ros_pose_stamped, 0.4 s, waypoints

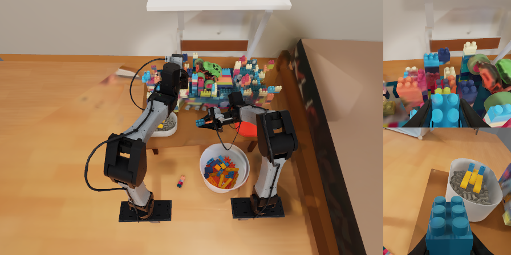R 347 -12 122, -5 96 -27, 97 11 22, 24. L 507 82 288, 93 -14 -33, -14 -99 4, 23. Camera -131 46 927, 50 -2 -87, -3 -100 0
right_pose: {position: {x: 0.3467, y: -0.0119, z: 0.1219}, orientation: {x: -0.481, y: -0.637, z: -0.462, w: 0.387}}
right_gripper: {position: 0.0238}
left_pose: {position: {x: 0.5073, y: 0.0824, z: 0.2878}, orientation: {x: 0.813, y: -0.046, z: 0.577, w: 0.054}}
left_gripper: {position: 0.0232}

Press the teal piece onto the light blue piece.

right_pose: {position: {x: 0.3475, y: -0.0118, z: 0.1215}, orientation: {x: -0.483, y: -0.634, z: -0.460, w: 0.391}}
right_gripper: {position: 0.0000}
left_pose: {position: {x: 0.5234, y: 0.0839, z: 0.2558}, orientation: {x: 0.831, y: 0.007, z: 0.556, w: 0.008}}
left_gripper: {position: 0.0000}
